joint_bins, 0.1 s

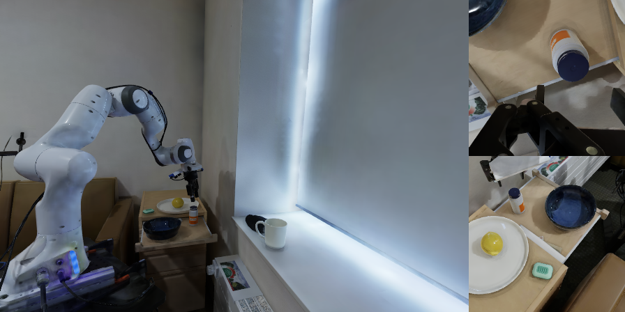R joints 19 35 -8 -104 -8 143 77, 661 104 152, 10 -14 -98, 86 51 1, 73. Camera -225 -830 568, 79 59 -13, 60 -80 2

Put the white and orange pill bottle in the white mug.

128 128 128 128 128 128 128 207
